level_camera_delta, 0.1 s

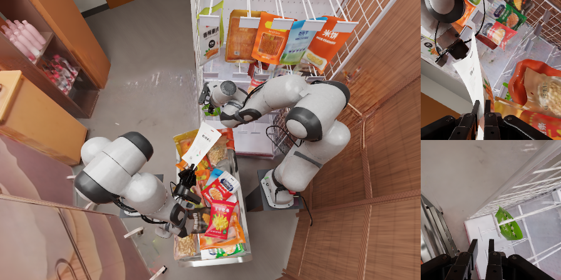R 10 984 686, -21 91 37, 35 -28 89, 18. L -85 993 305, 36 4 93, 51 83 -24, 10. Camera 1275, 1 91 42, 100 -1 0

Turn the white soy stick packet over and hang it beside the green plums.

R510458464484516503499 L498478502504502491491
